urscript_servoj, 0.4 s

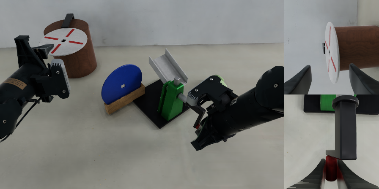R joints 23 90 -34 30 16 -45, 269 -152 56, 31 27 -91, 64 -77 -1, 13. L joints -15 102 -26 -10 -66 93, 411 222 169, 99 -10 -13, -13 0 -99, 49. Camera 8 -15 451, 69 2 -72, 1 -100 -1
servoj([0.3966, 1.5704, -0.5881, 0.5237, 0.2764, -0.7902]) # right
rq_move(221) # right
servoj([-0.2537, 1.7779, -0.4512, -0.1718, -1.1439, 1.6214]) # left
rq_move(129) # left

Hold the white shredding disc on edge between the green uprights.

rq_move(255) # right
servoj([-0.2434, 1.7897, -0.4515, -0.1742, -1.1566, 1.6264]) # left
rq_move(128) # left
